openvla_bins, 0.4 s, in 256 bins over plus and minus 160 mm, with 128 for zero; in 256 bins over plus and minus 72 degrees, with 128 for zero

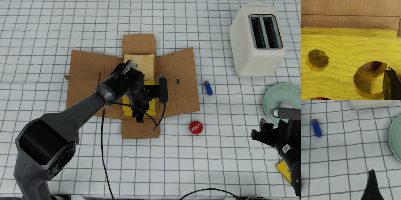R 329 64 695, 8 -37 92, 99 9 -5, 41. L -24 26 851, 13 38 92, 6 92 -39, 9. Camera 857, 0 -39 -92

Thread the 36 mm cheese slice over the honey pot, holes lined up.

128 128 128 128 128 128 107 128 134 142 128 128 128 0
